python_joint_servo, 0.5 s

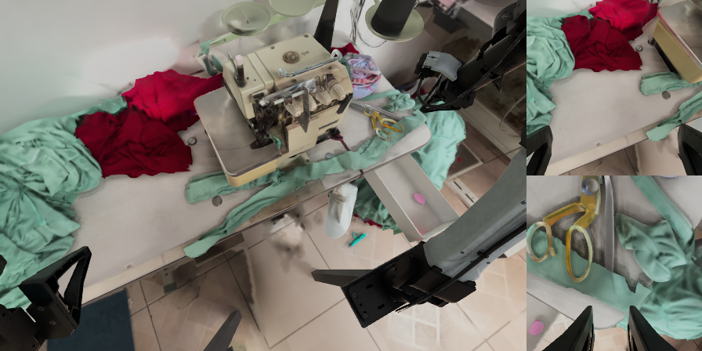R joints -49 123 104 -69 -14 -84, 313 -521 86, 20 13 -97, 58 -81 1, 28. L joints 22 54 63 -57 30 29, 257 241 271, 71 -26 -65, -33 -94 1, 98. Camera 141 6 548, 34 -15 -93, -42 -91 -1
right.servo_j([-0.847, 2.149, 1.820, -1.200, -0.244, -1.459])
right.gripper.move(0.028)
left.servo_j([0.376, 0.951, 1.094, -1.001, 0.523, 0.513])
left.gripper.move(0.098)

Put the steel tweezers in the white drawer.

right.servo_j([-0.838, 2.149, 1.820, -1.212, -0.292, -1.462])
right.gripper.move(0.027)
